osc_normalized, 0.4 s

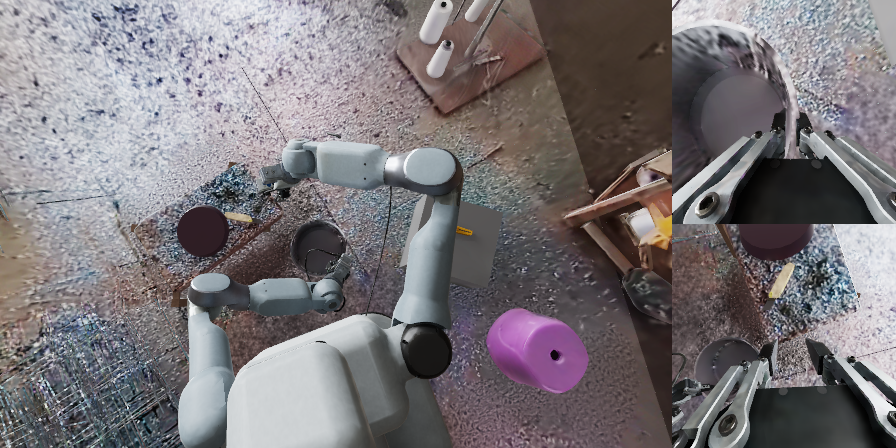R 533 -2 356, 9 40 -91, 100 -1 9, 42. L 263 -156 110, 37 -31 -88, -77 -63 -10, 9. Camera 158 -92 1418, 19 -7 -98, -35 -94 0

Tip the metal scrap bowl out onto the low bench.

[0.120, 0.402, 0.025, 0.009, -0.009, 0.087, 0.17, -0.006, 0.007, -0.217, 0.001, 0.009, 0.009, 1.00]
